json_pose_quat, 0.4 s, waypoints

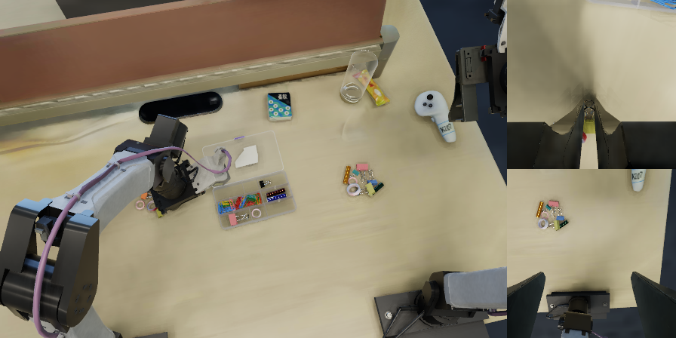R 272 -359 317, 44 -1 -90, -3 -100 0, 87. L 296 171 15, 3 -22 -98, -97 -22 2, 10. Camera 3 43 868, 38 -6 -92, -16 -99 0
{"right": {"position": [0.272, -0.359, 0.317], "rotation": [0.001, 0.974, -0.015, 0.228], "gripper": 0.087}, "left": {"position": [0.296, 0.171, 0.015], "rotation": [0.077, 0.779, -0.618, 0.078], "gripper": 0.010}}

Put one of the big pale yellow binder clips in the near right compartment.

{"right": {"rotation": [0.001, 0.973, -0.015, 0.228]}, "left": {"position": [0.297, 0.170, 0.041], "rotation": [0.078, 0.779, -0.616, 0.084], "gripper": 0.000}}
